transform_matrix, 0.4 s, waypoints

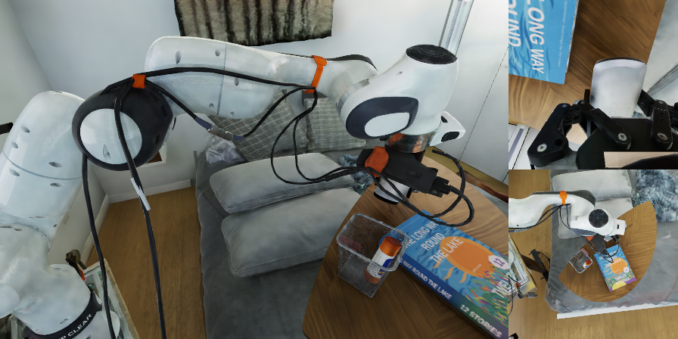R 722 -360 62, 33 4 -94, -10 100 1, 66. Camera 137 -507 451, 54 64 -55, 75 -66 -2
matrix: -0.938 -0.097 0.332 0.722 -0.087 0.995 0.043 -0.360 -0.335 0.011 -0.942 0.062; gripper: 0.066

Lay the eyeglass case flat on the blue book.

matrix: -0.922 0.193 0.335 0.654 0.183 0.981 -0.063 -0.431 -0.341 0.003 -0.940 0.081; gripper: 0.026
